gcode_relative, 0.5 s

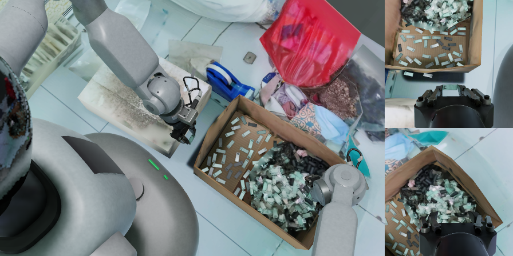R 481 -345 203, 7 -3 -100, -43 -90 0, 69. L 339 34 146, 10 -28 -95, -94 -34 0, 32. Camera 140 -198 1355, 18 20 -96, 75 -66 0

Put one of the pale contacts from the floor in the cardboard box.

T1 G91 G1 X0.0 Y0.0 Z0.0 A0.0 B0.0 C0.0 S70.2
T2 G91 G1 X53.9 Y-71.8 Z17.8 A2.2 B0.6 C3.6 S20.4
